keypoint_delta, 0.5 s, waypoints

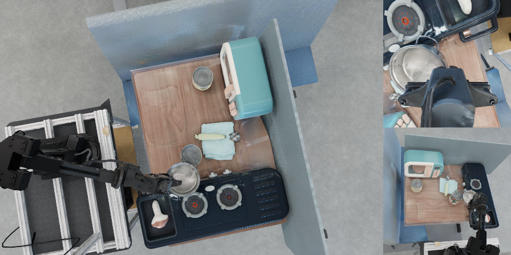R -70 832 -103, 13 99 -3, -98 13 17, 7. Camera 964, 0 100 5, 100 0 0

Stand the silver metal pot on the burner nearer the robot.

R521519445491501499506499498
